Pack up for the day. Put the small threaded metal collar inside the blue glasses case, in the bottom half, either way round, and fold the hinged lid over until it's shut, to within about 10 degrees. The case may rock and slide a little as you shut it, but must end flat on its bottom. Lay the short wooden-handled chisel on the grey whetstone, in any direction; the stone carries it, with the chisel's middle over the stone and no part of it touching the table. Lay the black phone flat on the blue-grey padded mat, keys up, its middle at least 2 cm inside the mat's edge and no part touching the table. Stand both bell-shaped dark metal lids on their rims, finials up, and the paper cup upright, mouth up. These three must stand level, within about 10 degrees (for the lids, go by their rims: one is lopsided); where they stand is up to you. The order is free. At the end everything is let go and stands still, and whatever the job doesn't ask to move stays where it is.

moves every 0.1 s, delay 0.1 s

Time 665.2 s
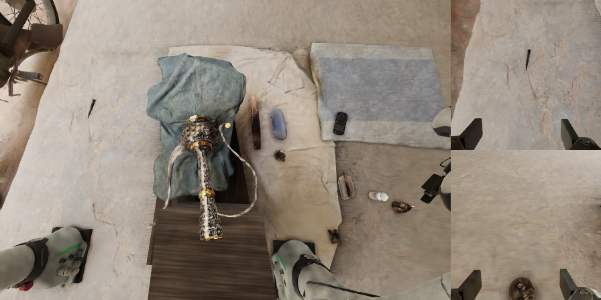C578 R684644226482554418402493517087e604548235 L321577273503588547600499496088e329530122

done
